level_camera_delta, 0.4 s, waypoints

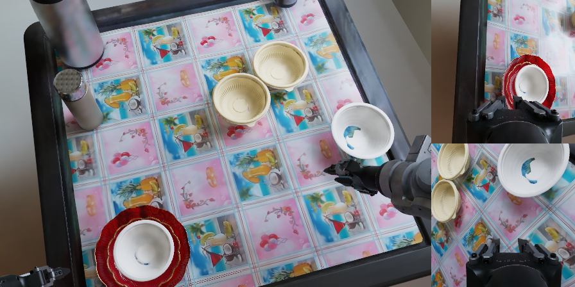R 266 935 313, -36 87 35, 77 48 -43, 33. L -298 874 93, 34 89 31, 88 -42 24, 15. Camera 1038, 0 92 38, 100 0 0

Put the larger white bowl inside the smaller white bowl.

R654512565500528498501 L500500500500500500499
